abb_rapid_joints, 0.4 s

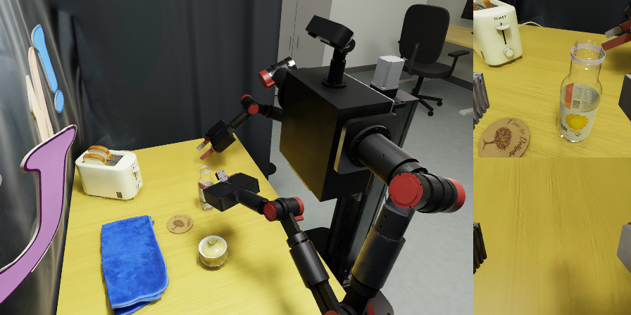R joints 67 -70 -70 -135 27 63 2, 367 -409 103, 79 -1 -61, -2 -100 -1, 70. L joints -110 -79 165 -122 -5 43 -20, 401 -60 218, 33 -90 -28, -94 -34 0, 70. Torso joints 497. Base. Head 0 57. Camera 560 711 847, -25 -79 -56, -95 30 0
T_ROB_R: MoveAbsJ [66.8,-70.4,-69.7,-135.2,27.0,62.8,2.0], vmax, fine, tool0;
T_ROB_R: g_MoveTo 70.0;
T_ROB_L: MoveAbsJ [-110.3,-78.6,164.7,-121.5,-4.5,42.8,-19.5], vmax, fine, tool0;
T_ROB_L: g_MoveTo 70.0;
Set_torso [496.9];
Set_base [0.0,0.0,0.0];
Set_head [0.0,57.2];

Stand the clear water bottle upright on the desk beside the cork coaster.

T_ROB_L: MoveAbsJ [-116.6,-88.9,164.4,-106.7,-21.6,36.1,-5.5], vmax, fine, tool0;
Set_base [0.0,-0.1,0.0];
Set_head [0.0,57.1];
